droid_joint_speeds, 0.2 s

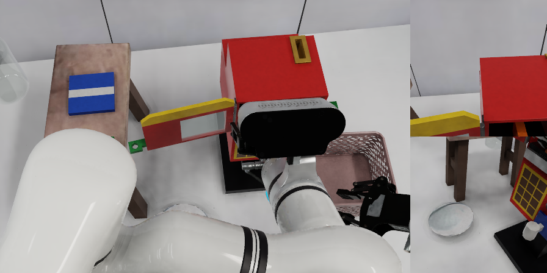R joints -6 98 -103 -103 -115 -54 123, 324 -151 162, 44 54 -71, 85 -50 14, 28. L joints -86 -117 154 85 -17 -94 -111, 423 -39 258, 81 -3 -59, -3 -100 0, 10. Camera 109 81 834, 46 -6 -88, -12 -99 0

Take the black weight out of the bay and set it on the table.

[-0.40, 0.24, 0.22, 0.37, 1.04, 0.33, -1.22, 0.50, -0.02, -0.06, 0.02, 0.45, -0.04, -0.43, -0.17, 1.00]
